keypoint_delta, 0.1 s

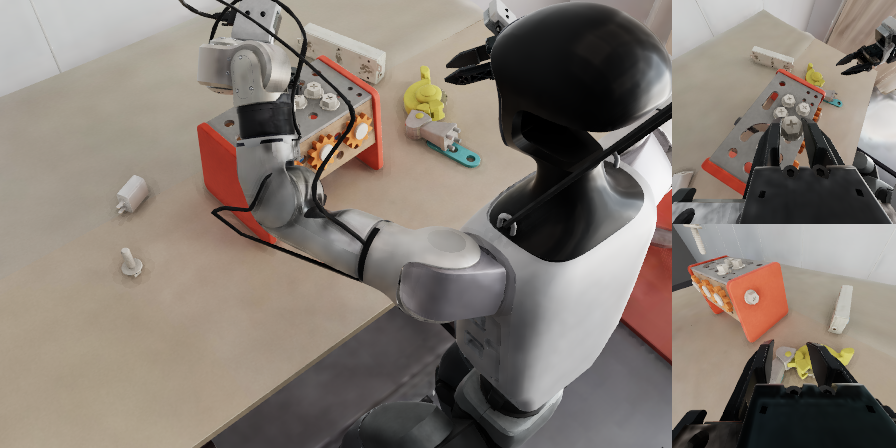R 190 651 841, -91 40 7, 11 8 99, 38. L -67 545 690, 32 62 72, 94 -12 -31, 23. Camera 780, 0 78 62, 100 0 0

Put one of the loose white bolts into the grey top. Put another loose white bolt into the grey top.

R500500500499499496500500504 L502510502488503502519499493
